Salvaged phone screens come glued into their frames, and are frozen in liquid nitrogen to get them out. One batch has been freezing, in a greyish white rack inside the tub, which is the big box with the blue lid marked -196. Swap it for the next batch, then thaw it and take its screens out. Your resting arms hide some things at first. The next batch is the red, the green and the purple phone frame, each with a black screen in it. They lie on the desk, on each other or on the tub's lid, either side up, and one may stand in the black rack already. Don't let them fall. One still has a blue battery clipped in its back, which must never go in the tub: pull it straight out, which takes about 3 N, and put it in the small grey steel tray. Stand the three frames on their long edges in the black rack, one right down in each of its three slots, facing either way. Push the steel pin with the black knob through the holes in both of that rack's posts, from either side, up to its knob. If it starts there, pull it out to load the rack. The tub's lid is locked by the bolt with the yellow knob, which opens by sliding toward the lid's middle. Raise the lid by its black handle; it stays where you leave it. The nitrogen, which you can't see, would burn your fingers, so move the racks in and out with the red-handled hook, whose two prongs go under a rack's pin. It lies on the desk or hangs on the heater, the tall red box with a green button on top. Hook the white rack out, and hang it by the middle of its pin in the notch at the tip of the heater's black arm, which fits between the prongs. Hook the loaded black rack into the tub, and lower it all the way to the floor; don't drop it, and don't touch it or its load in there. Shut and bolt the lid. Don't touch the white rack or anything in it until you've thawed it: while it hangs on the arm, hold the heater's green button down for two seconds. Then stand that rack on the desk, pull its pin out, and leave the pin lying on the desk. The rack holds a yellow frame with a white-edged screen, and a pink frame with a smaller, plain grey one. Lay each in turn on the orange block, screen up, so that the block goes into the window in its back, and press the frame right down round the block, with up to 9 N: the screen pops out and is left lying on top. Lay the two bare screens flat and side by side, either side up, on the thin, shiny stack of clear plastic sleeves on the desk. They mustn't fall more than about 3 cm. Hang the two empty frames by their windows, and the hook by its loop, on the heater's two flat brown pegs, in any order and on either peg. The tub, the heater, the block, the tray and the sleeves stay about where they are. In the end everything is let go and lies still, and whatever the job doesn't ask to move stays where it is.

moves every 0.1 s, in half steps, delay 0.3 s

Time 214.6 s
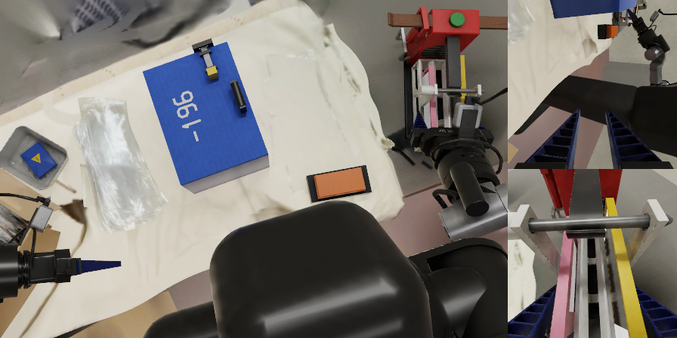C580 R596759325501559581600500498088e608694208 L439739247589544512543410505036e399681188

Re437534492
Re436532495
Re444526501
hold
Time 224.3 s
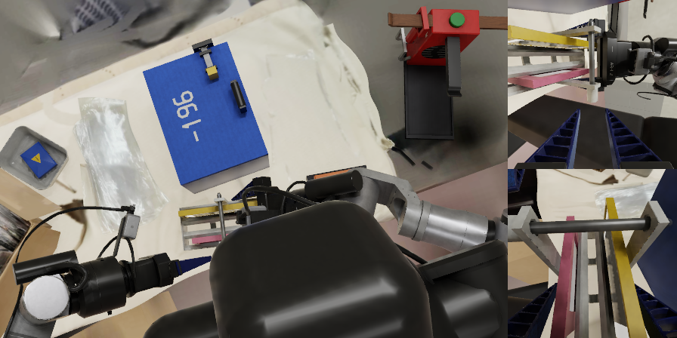C580 R490770268423563491488499599094e603705252 L479744250584545528546411505036e411689173

L551528517
L552522515
L536516511
L516510508500500500464
L505504504500500500464
L499502502500500500479
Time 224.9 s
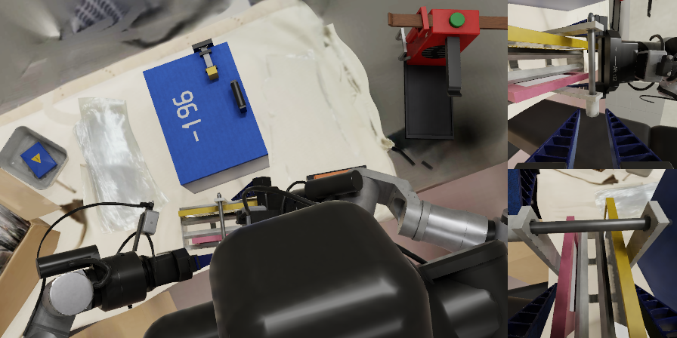C580 R490770268423563491488499599094e603705252 L487749252584546529546411505036e413693175

L499502502500500500483
L500502500500500500483
L500500500500500500483
L501500492
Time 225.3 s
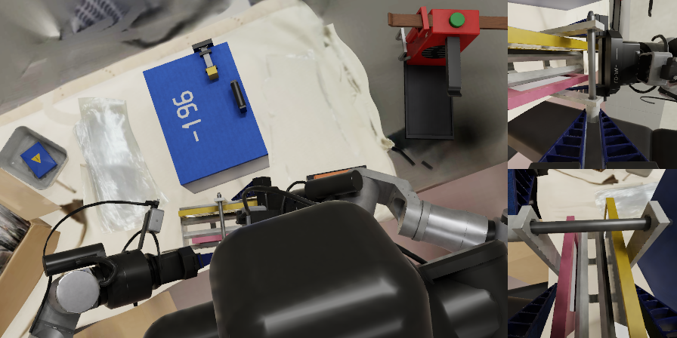C580 R490770268423563491488499599094e603705252 L488750253584545528546411505018e414694176

L502500484
L501500479
L501500479
L503500469
L505500457
L507500447
